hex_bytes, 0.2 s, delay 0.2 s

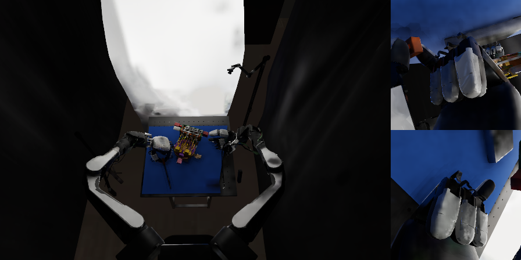R 88 1134 661, -80 0 60, 2 -100 2, 40, tips 46 107 67, 49 41 73, 27 75 4, 40 74 -11, 54 71 -26. L -173 1185 538, 25 62 -74, 95 1 32, 10, tips 31 -93 69, 27 -57 71, 13 -73 13, 26 -76 -3, 41 -77 -14. Camera 1206, 0 85 53, 100 0 0

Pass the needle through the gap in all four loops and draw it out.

80080080080080080083F8008008008008008008008008008008008008008008007C08057D57FB7FD804FFF800800800800800800800800800800800800800800800
